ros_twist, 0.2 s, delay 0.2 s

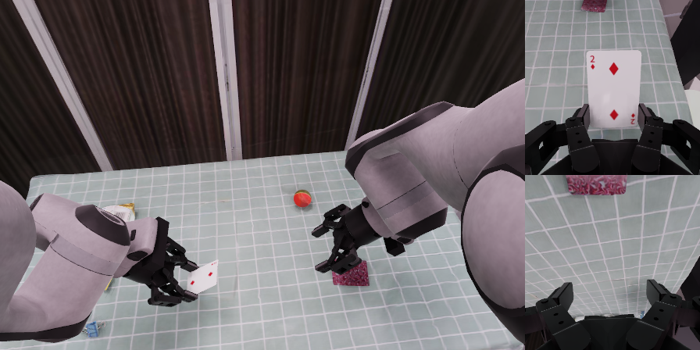R 393 -170 112, 0 64 -77, -100 6 5, 80. L 332 104 114, 0 -61 -79, -100 -3 2, 52. Camera 9 -36 809, 66 -2 -75, -4 -100 -1

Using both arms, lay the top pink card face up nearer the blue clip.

right_twist: {linear: {x: 0.006, y: -0.089, z: -0.067}, angular: {x: -0.67, y: 0.04, z: -0.06}}
right_gripper: {position: 0.080}
left_twist: {linear: {x: -0.033, y: 0.049, z: -0.047}, angular: {x: 0.68, y: 0.02, z: -0.01}}
left_gripper: {position: 0.042}
